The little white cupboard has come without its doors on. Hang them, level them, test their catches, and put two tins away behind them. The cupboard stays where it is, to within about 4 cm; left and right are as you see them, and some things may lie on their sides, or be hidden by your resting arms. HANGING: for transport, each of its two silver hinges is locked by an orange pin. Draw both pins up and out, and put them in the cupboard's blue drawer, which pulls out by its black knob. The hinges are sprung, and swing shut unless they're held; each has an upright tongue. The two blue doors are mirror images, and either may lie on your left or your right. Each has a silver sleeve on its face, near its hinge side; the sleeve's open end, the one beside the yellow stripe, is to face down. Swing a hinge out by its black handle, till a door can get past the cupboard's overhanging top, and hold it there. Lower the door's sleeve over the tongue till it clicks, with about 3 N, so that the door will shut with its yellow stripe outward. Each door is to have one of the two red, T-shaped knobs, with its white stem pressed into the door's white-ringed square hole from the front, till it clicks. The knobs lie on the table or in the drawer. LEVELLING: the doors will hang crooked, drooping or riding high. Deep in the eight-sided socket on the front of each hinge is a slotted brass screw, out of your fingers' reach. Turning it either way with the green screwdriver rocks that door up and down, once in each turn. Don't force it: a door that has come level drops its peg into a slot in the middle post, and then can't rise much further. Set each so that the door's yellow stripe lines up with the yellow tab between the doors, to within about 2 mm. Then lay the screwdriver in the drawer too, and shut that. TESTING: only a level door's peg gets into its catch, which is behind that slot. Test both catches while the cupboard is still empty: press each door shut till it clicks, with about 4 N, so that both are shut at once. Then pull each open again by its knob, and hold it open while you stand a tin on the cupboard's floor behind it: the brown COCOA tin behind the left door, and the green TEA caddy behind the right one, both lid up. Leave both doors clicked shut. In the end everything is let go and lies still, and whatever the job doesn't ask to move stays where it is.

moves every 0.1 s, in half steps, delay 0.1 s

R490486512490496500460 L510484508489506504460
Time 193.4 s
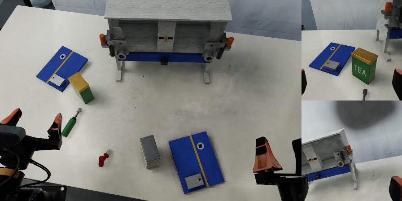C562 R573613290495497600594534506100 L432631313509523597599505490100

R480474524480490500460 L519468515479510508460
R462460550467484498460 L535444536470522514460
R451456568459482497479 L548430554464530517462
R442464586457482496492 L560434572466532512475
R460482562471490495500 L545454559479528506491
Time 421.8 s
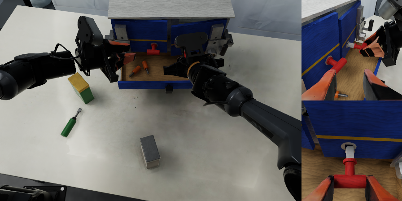C562 R532636360496564577599492512039 L491617352586528542545495411031

R502500502
hold
hold
R504500497
R506502497
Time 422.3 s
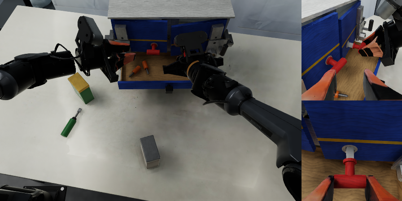C562 R532635361496564577599492512039 L491617352586528542545495411031

R506502497
R504500497
R504500497
R504502497
R504502497
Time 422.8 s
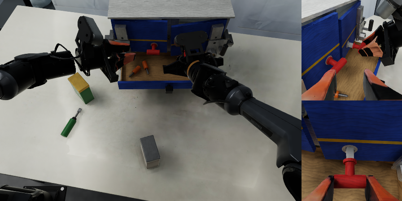C562 R532635361496564577599493512039 L491617352586528542545495411031

R504500497
R504500497
R504500497
hold
R501498504498502500490
R498494511498504500490
R497492517
R498492521
R498492521
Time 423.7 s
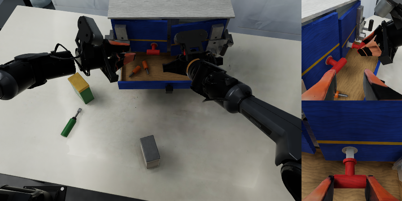C562 R532635362496565576599494510039 L491617352586528542545495411031

R498490523
R498490525
R498488523
R499490518
R501490514
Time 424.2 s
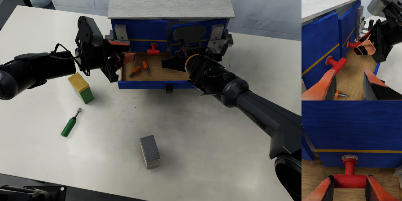C562 R531635365497566575599493510039 L491617352586528542545495411031

R500492512
R502492510
R502492510
R502492510
R501492508
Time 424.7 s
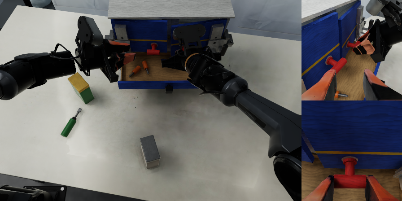C562 R531635365497566575599493510039 L491617352586528542545495411031

R503492506
R503492506
R503494506
R503494506
R503494504
R503494504
R503494504
R501494504
R501494504
R501496504
R500496502
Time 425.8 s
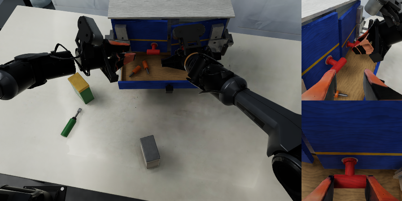C562 R531635365497566575599493510039 L491617352586528542545495411031

R500496502
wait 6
R500500500502500500514 L500524480485506507515
R502504498504500497512 L503548459470512512515
R499504496502500498515 L494578434449514523507
R492514487498500500508 L487596417438514530500
R491520483 L467604410434508538500
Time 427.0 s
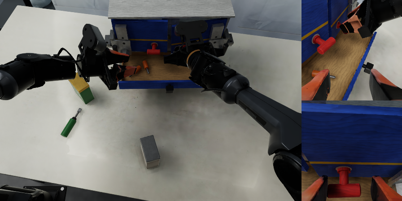C562 R533632368498562578599491509057 L490628343584546528541479411045

R484520481494500501500 L453602411435502544500
R482522479492498499500 L434600418438494550500
R475524476492498499500 L419596425441488555500
R479510463492498499500 L401586437450480560500
R484496454494498499500 L389578447457474563500
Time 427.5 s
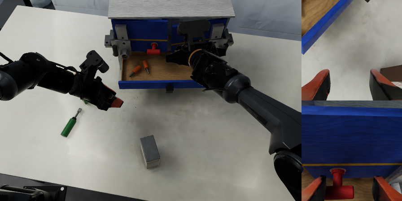C562 R534633367499563578599491508058 L476649328561579504556461427045

R492480443 L375564462465468567500
R497464438 L367554471472464568500
R496468446 L369538483484464566500
R496478458 L375524494493464562500
R496494476 L401510504499470549500
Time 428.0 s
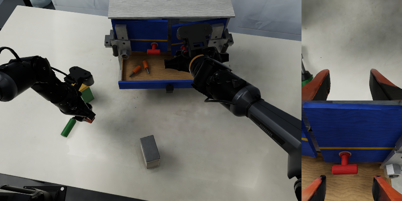C562 R533625357499563578599492508058 L450659322519598498585482450045

R497504486 L420504506501476538500
R496508491 L446498504503486526500
R494506491 L464496504503490518500
R495506493 L480496504504496509500
R495506493 L490496502503498506500
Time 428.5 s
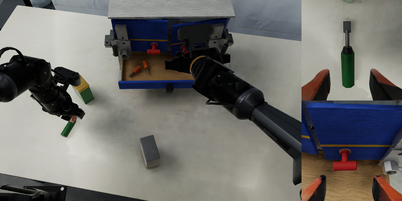C562 R533625356499563577599492508058 L439660323502600500592498461045

R495504495 L496498501
R497504496
hold
hold
hold
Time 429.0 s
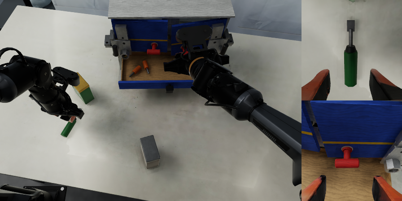C562 R533626356499564577599491508058 L438659323501600500592499461045

hold
hold
hold
L500524502
L502548502
L503562504
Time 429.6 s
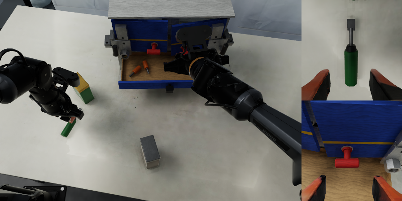C562 R533626356499564577599491509058 L438662322500600500592500461045

L503564506500502500500
L501554508
L501548508
L501534508
L501522506
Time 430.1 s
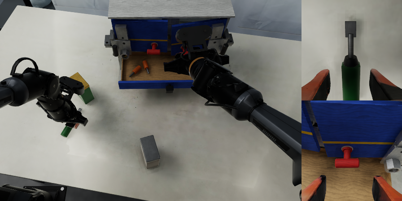C562 R533626356499564577599491509058 L438672322500600499592500460045

L501514504
L501508504
L500508502500500500463
L500506502500500500463
L500506502500500500477
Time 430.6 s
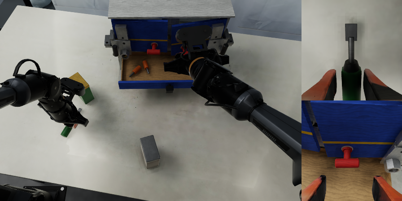C562 R533626356499564577599491509058 L438673322500600500592500460020

L500506502500500500488
L500506502500500500488
L500504502500500500488
L502480502
L502454502
L502432500
L502416500
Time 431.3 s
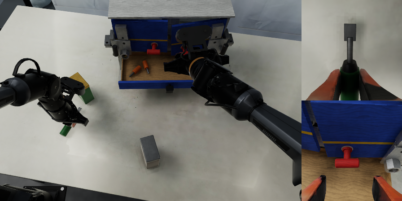C562 R533626356499564577599491509058 L438670323499600500592501461020

L502436500
L502462500
L504478499
L504482501
L505482503
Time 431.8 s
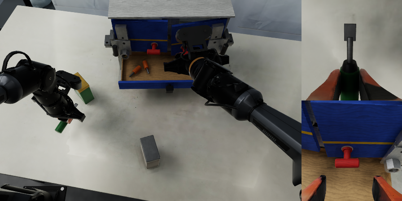C562 R533626356499564577599491509058 L438664322498600499592501461020

L505482505
L505486503
L504492499
L502498500
hold
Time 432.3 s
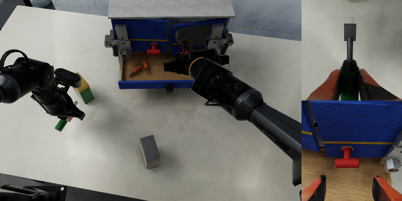C562 R533626356499564577599491509058 L438662323499600500592501460020

hold
hold
R487512482501482504486 L529496491505494493490
R471524465501462506486 L558490481511488484490
R454526437510440510493 L593486465515478473490
R451518421521428514500 L613486453516470465490
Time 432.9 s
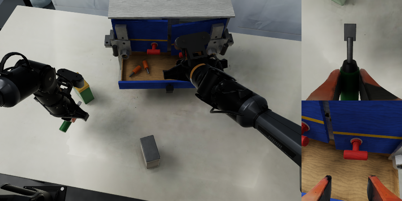C562 R529630350485564575596493525045 L446659320506600505593496464020

R456502413530432519500 L627478461514464455490
R472486434531452515500 L586484478508472468490
R481468428542456519500 L588480490508470464490
R503452428552468519500 L599470508507466458490
R516442420562474519500 L618458523505460450490
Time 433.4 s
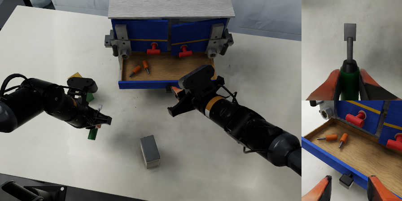C562 R524630331449544574580493559045 L468655315529594516595473482020

R526442440557486514500 L621446541501458449490
R531446460549496511500 L622436555501458447490
R527458479534502508500 L619434562499456447490
R520468488523504506500 L615432562494456446490
R514478497515504503500 L613428563490454445490
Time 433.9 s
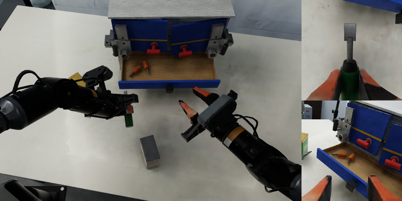C562 R527622321441519579576480562045 L493643323555579527581441508020

R511484502509504503500 L611424561488454443490
R509488504505504503500 L600426557486456446490
R509490504 L589430555485458450490
R507492507 L569444546486464458490
R507494507 L553456537488470466490
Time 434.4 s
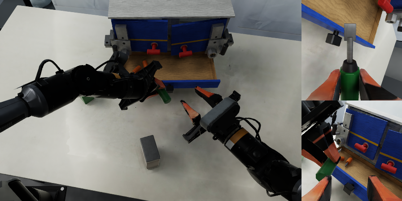C562 R528621321442517579577479561045 L514628333571559538549420534020

R505494505 L534472528490478477490
R503498504 L522480522493484485490
L511490516497490492490
L504496513499494496490
L502500512
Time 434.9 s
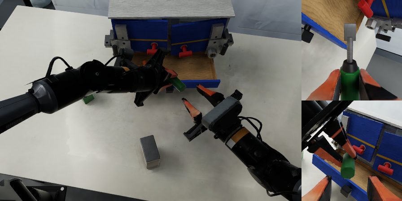C562 R528620321442514580578479559045 L519624336573554541537417542020

L500502510
L500502510
L500502510
L500502510
L499500506
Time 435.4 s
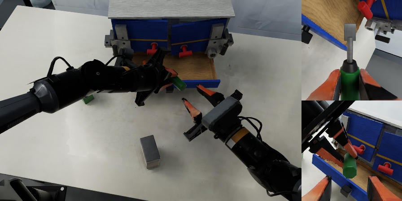C562 R528620321442515580578479559045 L519624337573553542536417542020

hold
hold
hold
R489504516
R481508532500498500500
R479502532
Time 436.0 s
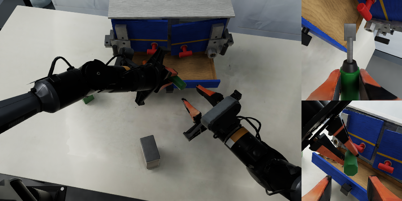C562 R528622323443517581578480559045 L519624337573553543536417542020

R475494531
R474492527
R476494525
R479494518
R481492516
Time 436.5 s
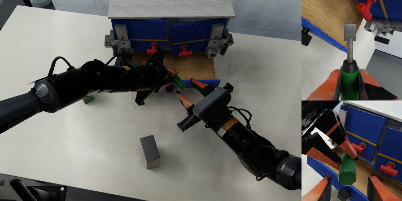C562 R525623329443517580578480559045 L519624337573553543536417542020

R482490515
R481490516
R480490514
R482492511
R485490509
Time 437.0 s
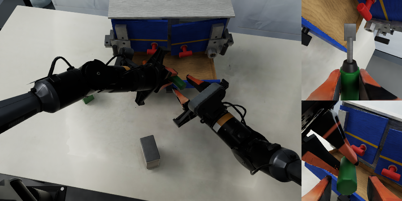C562 R523624332443516580578480559045 L519624337573553543536417542020

R489490504
R490490502504496501464
R490490502504496501464
R490490500502498502478
R494490501502498502488
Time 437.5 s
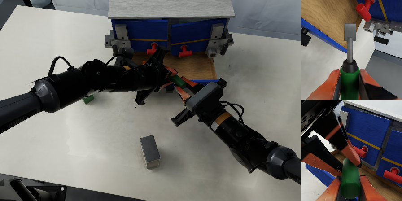C562 R522624332442516580577480560021 L519624337573553543536417542020

R494492501502498502488
R496492503502500502488
R494492501
R496492501
R498494500
R498494500
R498494500
R498494500
R498496500
R498496500
R498496500
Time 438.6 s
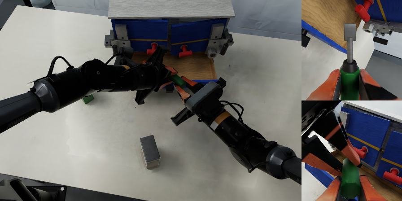C562 R522623332442516580577479560021 L519624338573553543536416541020

R498496500
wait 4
L502502498500500500526
L502502498500500500526
L500502498500500500518
R508512497
R508514497
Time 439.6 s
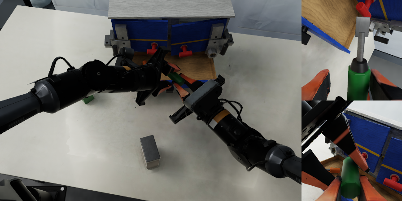C562 R521621333441513580577479560021 L519624337573553543536417542045

R508514497 L499500504
R506512497 L499498504
R504510497 L499498504
R504506499 L499500504
R504504499 L499500504
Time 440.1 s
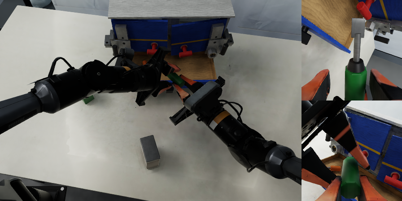C562 R521622332441514580577479560021 L519624337573553543536417542045

R504504499 L498500502
L482488493
L468478481
L442476472501498506500
L421476470502498512500
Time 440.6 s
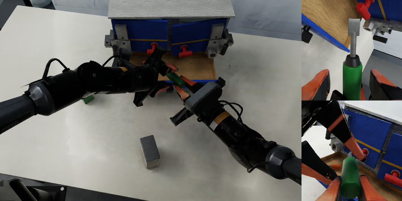C562 R521623332442515580577479560021 L515621335573553544535416542045

R522508510505508493490 L404508489515492528500
R547518522510516486490 L396536511526486542500
R579528530516526475490 L404540530543490547500
R598536537519534468490 L414526542555496545500
R610542535519538462490 L445504543566514541500
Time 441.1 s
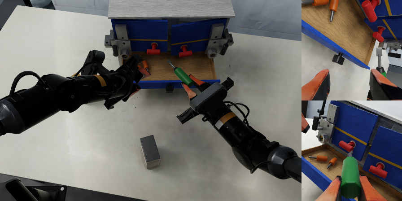C562 R532627336453516587580467549021 L495627337555560559555422529045

R615542530517538460490 L471492540570528538500
R618540521514538457490 L484486537572538538500
R619538517512538455490 L489486539572540540500
R582526524508528468490 L492490534571542544500
R547514534506518479490 L493496530571540546500
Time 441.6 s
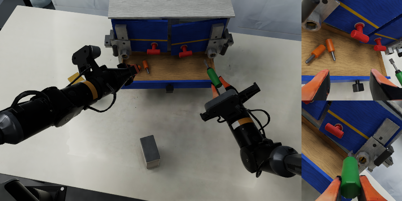C562 R555635340481517597576440525021 L490627345556543571575438478045

R518504533504508491490 L497500519569542546500
R505498530504504497490 L501502508569544544500
R501498518 L507502495562544540500
R500500512 L509504484557544536500
R501502508 L511504480546536528500
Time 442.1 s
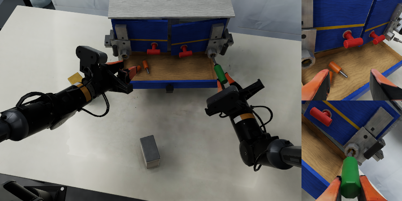C562 R557635344485516598575437522021 L489628347567529569574481436045

R501504506 L510504478536530520500
R501504506 L509504482525520512500
R501504506 L506502487516514507500
R501502506 L504502491509508504500
L501502496502504502500
